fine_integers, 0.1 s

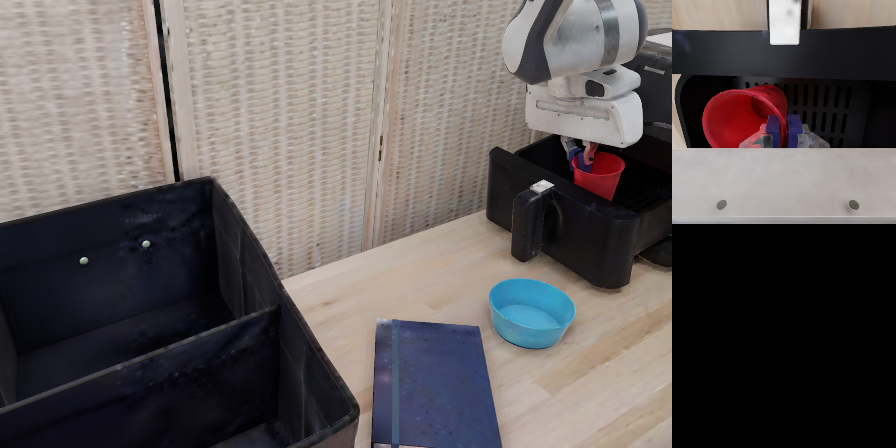R 455 -319 155, -18 -14 -97, 98 -7 -17, 6. Camera -88 508 551, 73 -47 -50, -54 -84 2
45467,-31880,15502,-22539,-21288,3624,591

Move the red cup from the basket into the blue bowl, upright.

44605,-29524,22359,-22685,-21214,3753,0
